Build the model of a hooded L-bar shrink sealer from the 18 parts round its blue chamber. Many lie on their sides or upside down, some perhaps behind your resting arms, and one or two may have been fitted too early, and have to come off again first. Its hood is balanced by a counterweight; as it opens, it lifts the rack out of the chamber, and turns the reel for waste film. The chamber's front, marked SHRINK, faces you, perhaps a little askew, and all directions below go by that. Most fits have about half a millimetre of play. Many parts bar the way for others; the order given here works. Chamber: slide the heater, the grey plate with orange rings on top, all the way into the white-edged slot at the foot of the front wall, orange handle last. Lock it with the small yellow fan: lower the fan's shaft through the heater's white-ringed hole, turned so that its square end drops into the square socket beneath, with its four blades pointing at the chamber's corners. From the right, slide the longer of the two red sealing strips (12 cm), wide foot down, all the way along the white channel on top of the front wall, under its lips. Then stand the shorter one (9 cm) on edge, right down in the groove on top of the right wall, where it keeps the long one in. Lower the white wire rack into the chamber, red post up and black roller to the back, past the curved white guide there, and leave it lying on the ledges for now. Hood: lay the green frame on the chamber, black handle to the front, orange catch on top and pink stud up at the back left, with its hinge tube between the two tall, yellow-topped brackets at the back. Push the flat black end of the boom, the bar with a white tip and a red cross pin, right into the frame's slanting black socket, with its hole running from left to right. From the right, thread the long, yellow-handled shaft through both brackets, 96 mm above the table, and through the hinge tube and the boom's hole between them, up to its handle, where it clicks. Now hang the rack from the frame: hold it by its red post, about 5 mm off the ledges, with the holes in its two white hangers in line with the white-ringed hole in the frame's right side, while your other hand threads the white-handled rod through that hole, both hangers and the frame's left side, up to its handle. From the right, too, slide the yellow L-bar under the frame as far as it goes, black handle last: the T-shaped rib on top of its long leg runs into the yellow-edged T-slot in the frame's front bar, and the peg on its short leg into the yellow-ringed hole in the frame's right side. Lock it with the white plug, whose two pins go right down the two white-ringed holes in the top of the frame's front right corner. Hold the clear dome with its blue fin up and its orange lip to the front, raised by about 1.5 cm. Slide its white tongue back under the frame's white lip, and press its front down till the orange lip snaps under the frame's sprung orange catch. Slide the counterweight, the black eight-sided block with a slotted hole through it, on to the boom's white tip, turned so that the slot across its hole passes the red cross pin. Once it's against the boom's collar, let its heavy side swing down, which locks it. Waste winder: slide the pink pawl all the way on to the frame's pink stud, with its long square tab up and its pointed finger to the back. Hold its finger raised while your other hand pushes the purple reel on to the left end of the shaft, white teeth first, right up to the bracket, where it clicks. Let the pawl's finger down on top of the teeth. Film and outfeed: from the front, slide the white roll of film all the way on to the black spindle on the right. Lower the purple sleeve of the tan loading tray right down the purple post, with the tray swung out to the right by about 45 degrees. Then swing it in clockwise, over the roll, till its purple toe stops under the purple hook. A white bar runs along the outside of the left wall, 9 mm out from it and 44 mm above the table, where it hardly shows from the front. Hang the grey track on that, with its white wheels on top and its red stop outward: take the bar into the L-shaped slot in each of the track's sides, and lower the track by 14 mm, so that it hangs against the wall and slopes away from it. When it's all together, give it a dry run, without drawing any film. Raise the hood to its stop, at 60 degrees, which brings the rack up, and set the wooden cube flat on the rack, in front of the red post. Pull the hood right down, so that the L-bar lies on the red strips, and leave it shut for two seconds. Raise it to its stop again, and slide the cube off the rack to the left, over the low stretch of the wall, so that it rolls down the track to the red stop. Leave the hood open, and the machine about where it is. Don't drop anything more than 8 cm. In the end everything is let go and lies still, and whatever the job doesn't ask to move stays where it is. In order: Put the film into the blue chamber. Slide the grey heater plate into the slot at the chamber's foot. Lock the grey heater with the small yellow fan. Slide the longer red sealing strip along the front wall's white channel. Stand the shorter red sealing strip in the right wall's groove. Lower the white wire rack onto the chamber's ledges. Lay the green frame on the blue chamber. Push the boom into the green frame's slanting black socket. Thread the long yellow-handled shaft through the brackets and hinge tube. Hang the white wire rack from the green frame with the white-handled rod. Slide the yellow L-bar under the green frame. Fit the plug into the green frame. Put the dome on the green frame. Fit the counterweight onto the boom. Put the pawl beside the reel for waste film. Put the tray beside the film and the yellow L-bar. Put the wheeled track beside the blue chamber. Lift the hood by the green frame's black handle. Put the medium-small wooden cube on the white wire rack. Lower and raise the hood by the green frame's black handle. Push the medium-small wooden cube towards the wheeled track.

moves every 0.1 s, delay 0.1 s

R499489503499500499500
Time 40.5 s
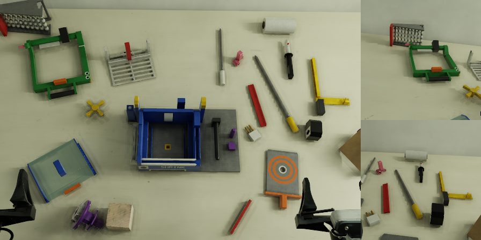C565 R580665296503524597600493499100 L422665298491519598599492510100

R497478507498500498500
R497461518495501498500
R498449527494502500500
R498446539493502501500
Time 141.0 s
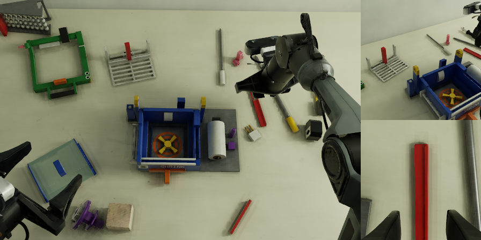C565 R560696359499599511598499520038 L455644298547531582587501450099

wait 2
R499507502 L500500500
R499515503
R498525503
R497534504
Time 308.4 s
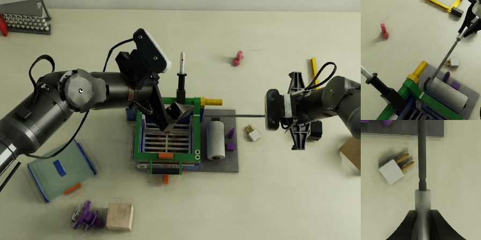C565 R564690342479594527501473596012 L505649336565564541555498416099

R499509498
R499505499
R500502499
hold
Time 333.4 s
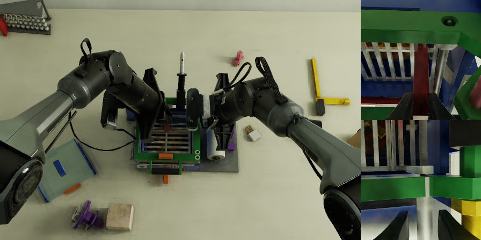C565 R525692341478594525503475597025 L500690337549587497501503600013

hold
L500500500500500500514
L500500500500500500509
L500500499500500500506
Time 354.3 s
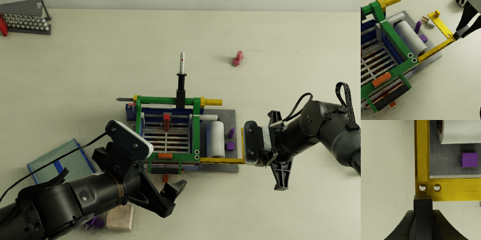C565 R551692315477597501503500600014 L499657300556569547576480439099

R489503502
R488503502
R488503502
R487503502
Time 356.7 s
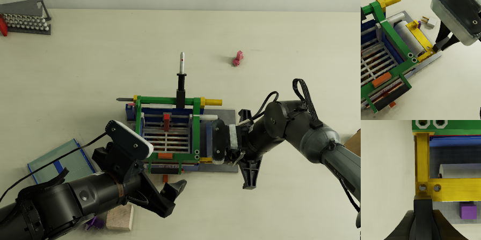C565 R535692316476597501503500600014 L499657300556569547576480439099

R488504501
R488504501
R488504502
R488504502
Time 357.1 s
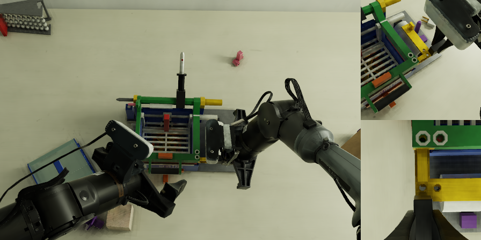C565 R533692316476597501503500600014 L499657300556569547576480439099

R488503502
R489503501
R488503502
R487503502
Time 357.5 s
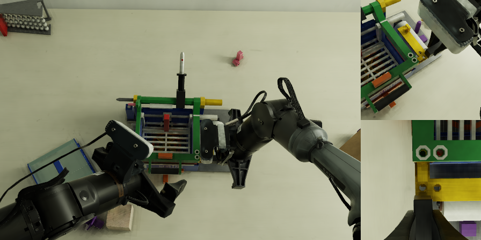C565 R530692316476597501503500600014 L499657300556569547576480439099

R488504502
R489503501
R489503502
R488503502
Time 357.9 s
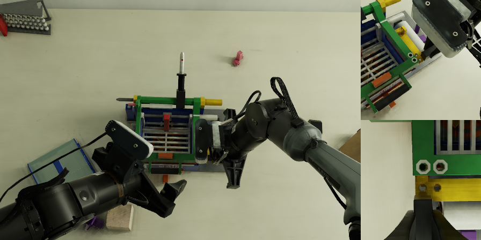C565 R528692316476597500503500600014 L499657300556569547576480439099

R488504502
R488503502
R486502502
R488502502
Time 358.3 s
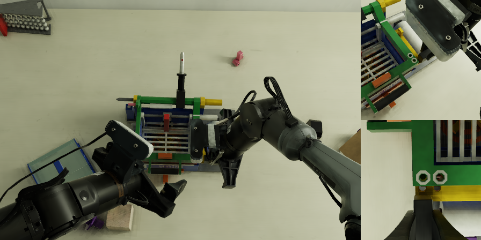C565 R525692316477597500503501600014 L499657300555569547576480439099

R492502502
R494502502
R495502502
R495502502
R495502502
R495502502
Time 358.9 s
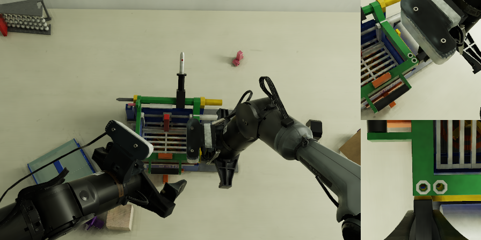C565 R524692316477597500503500600014 L499657300555569547576480439099

R497502501
R498501501
R498501501
R498501501
R498501501
R498501501500500501515
R498501500500500501515
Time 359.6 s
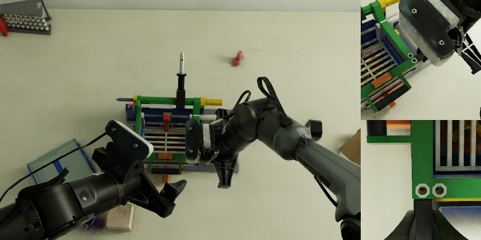C565 R523692317476597502502499600023 L499657300555569547576480439099

R500500500500500501509
R504500498
R505501498
R504501497
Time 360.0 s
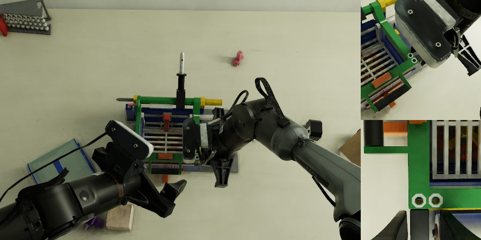C565 R522692317475597502502498600027 L499657300555569547576480439099

R503501497
R503501497
R503501498
R503501498
R502500499
hold
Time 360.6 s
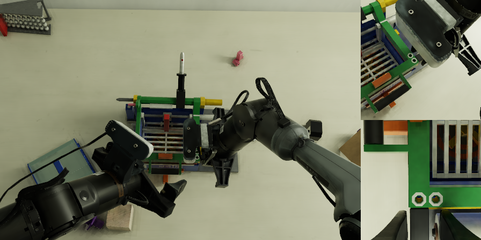C565 R523693317475597502502498600027 L499657300555569547576480439099

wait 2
R502494500
R504488501
R508476502500502501500
R511465504501503502500
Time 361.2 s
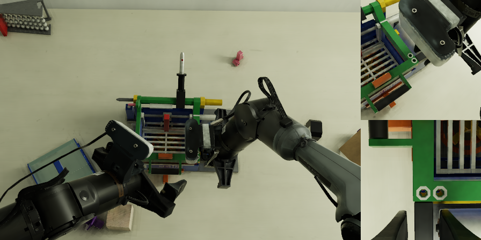C565 R525689316475597500502500600027 L499657300555569547576480439099

R512469510503508505500
R513478514504513509500
R514490518504518511500
R515498520504520512500
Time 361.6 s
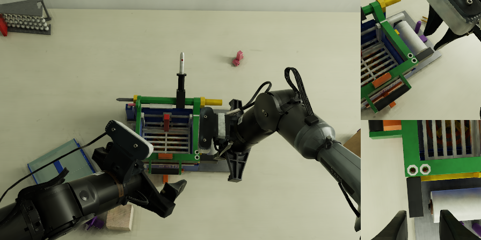C565 R530683319468595506517500599027 L499657300555569547576480439099

R517503523506522512506
R519504525507523511506
R523506524506524510507
R526508524506524508500
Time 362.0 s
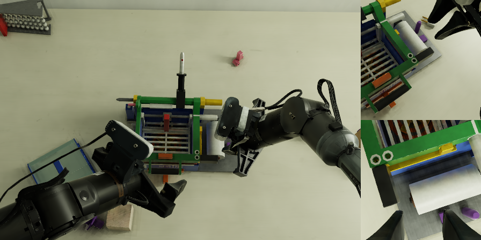C565 R536685324461590517539500592035 L499657300555569547576480439099

R530511522505525507506
R533513521504525505500
R534514518503524504506
R532514515503521502500
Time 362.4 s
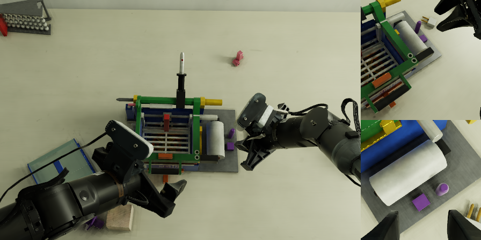C565 R547690329461587529562502578042 L499657300555569547576480439099

R528513511502518501500
R523512508501514500500
R519510506501511500500
R517510505500509500500
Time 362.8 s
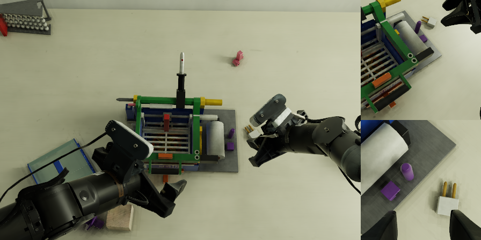C565 R555694330465586537575502566044 L499657300555569547576480439099

R514509504500508499500
R512508504500507499500
R511508503500506499500
R511508503500506499500
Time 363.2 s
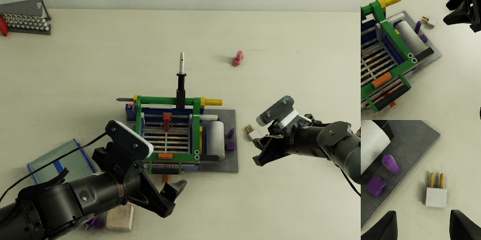C565 R558695331468586539580503560044 L499657300555569547576480439099

R511508503500506499500
R509507503500505499500
R507506502500503499500
R505504502
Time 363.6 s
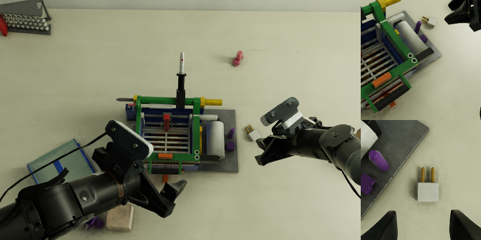C565 R560696331469586540582503557044 L499657300555569547576480439099

R503504502
R503504502
R503504502
R502503502
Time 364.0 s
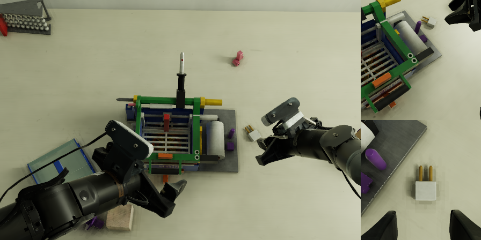C565 R560697331469586540582503557044 L499657300555569547576480439099

R501501501
hold
hold
hold
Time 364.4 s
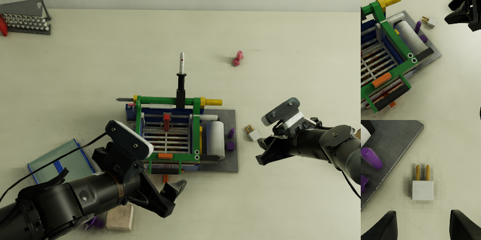C565 R561697331470586541583502556044 L499657300555569547576480439099

R497507503
R493513507
R490521511499500500500
R488525513
R489521513
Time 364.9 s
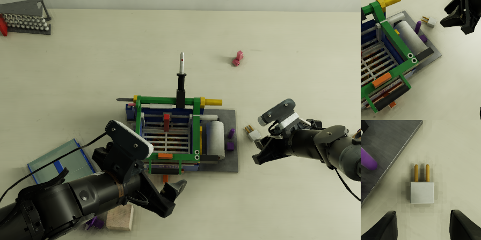C565 R559706333471587539583504555044 L499657300555569547576480439099

R490515514
R492510513
R492507512
R494503509502499500488
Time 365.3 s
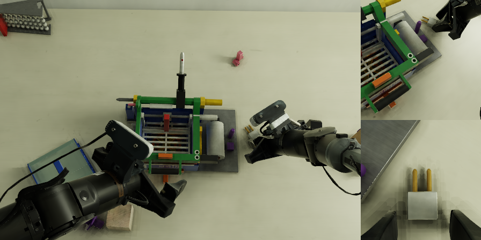C565 R558710336472588539584503554044 L499657300555569547576480439099

R494499507502498501488
R496498505501498500493
R497498504
R497498504
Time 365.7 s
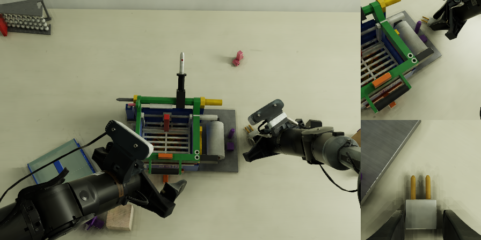C565 R557710337472587540584502555032 L499657300555569547576480439099

R497498503
R497498502501499501490
R497498501501499501490
R497499501501499500495
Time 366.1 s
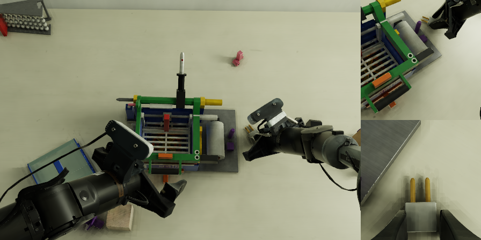C565 R557710337472587540583502555024 L499657300555569547576480439099

R498499501
hold
hold
R500499500500500501476
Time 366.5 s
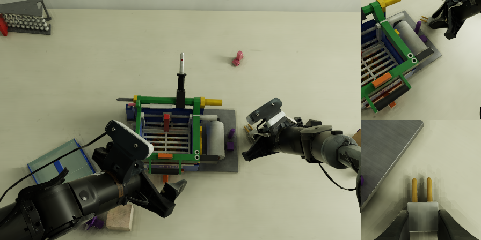C565 R557710337471587540583502556024 L499657300555569547576480439099

R500500500500501501476
R500500500500500500478
R499500500500500500478
R500500499499500500478
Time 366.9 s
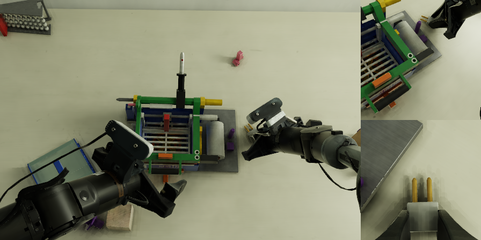C565 R557710338471587540583502555023 L499657300555569547576480439099

R500490499
R500480499
R500468500
R500460501
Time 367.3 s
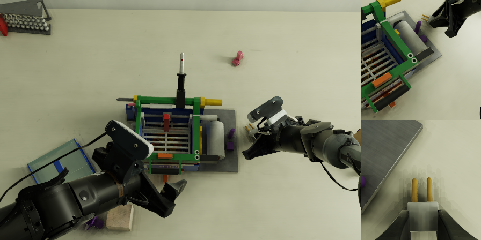C565 R556704338471587539583503556023 L499657300555569547576480439099

R500471500
R500484499
R500494499
R500495500
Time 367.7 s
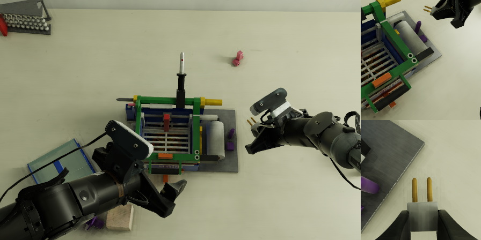C565 R556700337471588539583503556023 L499657300555569547576480439099

R500495501
R500496501
R500497501
hold
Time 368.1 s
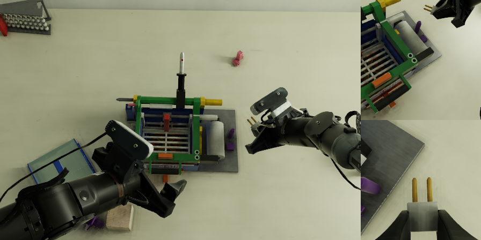C565 R556699337471587539583503556023 L499657300555569547576480439099

hold
hold
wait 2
R497498499499503503490
R494496499498506506490
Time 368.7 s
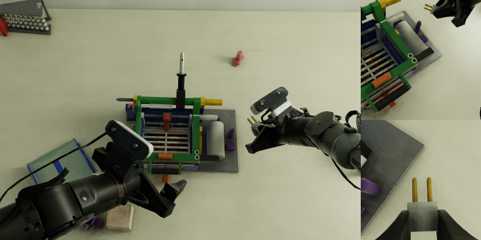C565 R556699337471587540583503556023 L499657300555569547576480439099

R490492497496510510490
R487488496494514514490
R486485495492517516490
R484485494491517517490
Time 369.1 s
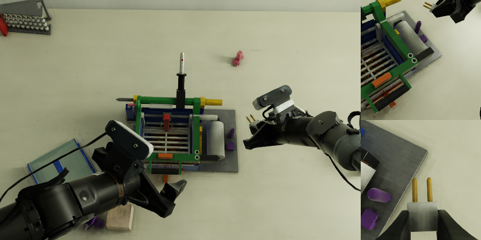C565 R553695336466585540589516544023 L499657300555569547576480439099

R483484494490517517490
R483485494490516517490
R483484494489516517490
R483485493489516517490
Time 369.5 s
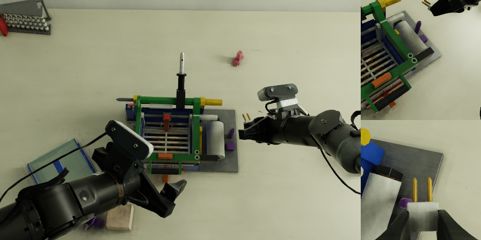C565 R548690334457582538590538521023 L499657300555569547576480439099

R483485493488515517490
R483486492488515517490
R483487492487514517490
R483487492486514516490
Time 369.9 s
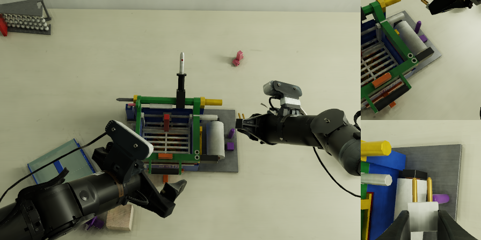C565 R543686332449578535584555500023 L499657300555569547576480439099

R483488492485513516490
R483488492485513516490
R484489492485513515490
R484489492484513515490
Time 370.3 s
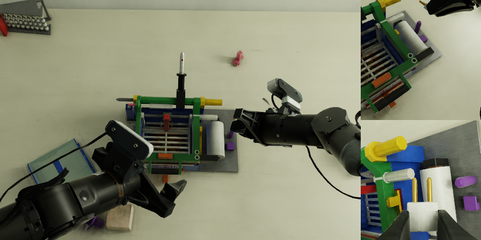C565 R538683329441575531572566479023 L499657300555569547576480439099

R484490492484512515490
R484491491483512515490
R484492491482512514490
R485493491482511513490
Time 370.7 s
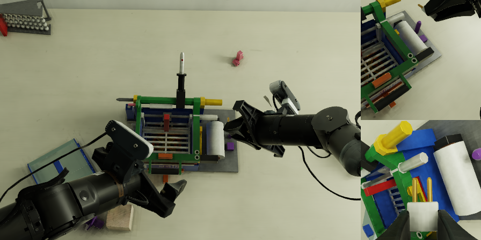C565 R534680326435571527559569460023 L499657300555569547576480439099

R485494492481511513490
R486494492481511513490
R485496492480510512490
R486498492479510512490
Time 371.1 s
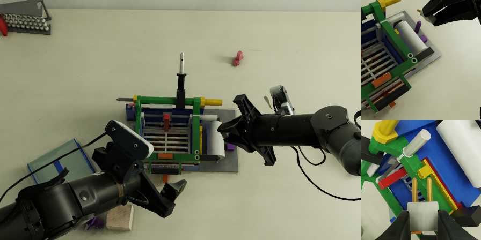C565 R530677323428566521542566438023 L499657300555569547576480439099

R486499492478510512490
R486500492478510511490
R487501492477509511490
R487501492477509510490
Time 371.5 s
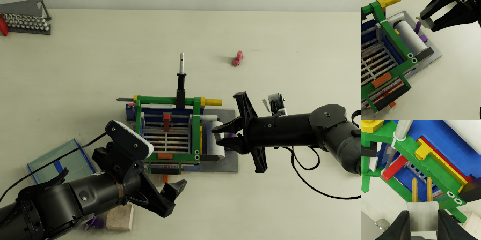C565 R526676321423562516529556422023 L499657300555569547576480439099

R487501492477508510490
R487501493477508510490
R487501493476508510490
R488501493476508509490
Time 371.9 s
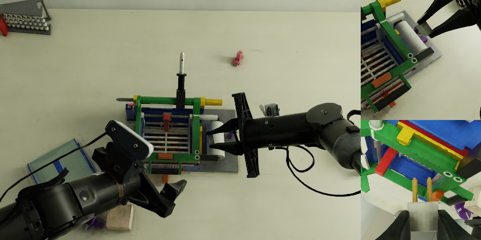C565 R522675319418557509515536408023 L499657300555569547576480439099

R488501493476508509490
R488501493475508508490
R489501494476507508490
R489502494476507508490
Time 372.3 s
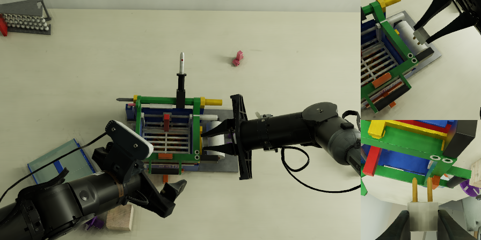C565 R520675317415552504506516402023 L499657300555569547576480439099

R492506496483505506490
R494509498489503504490
R496511498493501502490
R497512497494501502490
